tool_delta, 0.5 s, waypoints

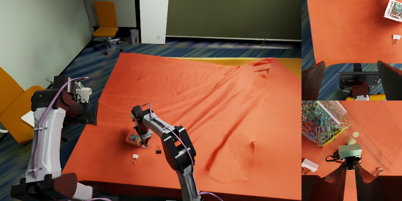R -30 780 410, -10 99 13, 87 2 50, 14. L -296 524 367, 3 89 46, 100 -1 -5, 87. Camera 823, 0 72 70, 100 -1 0

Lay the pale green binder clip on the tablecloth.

R513499469501501500486 L500500500500500500500
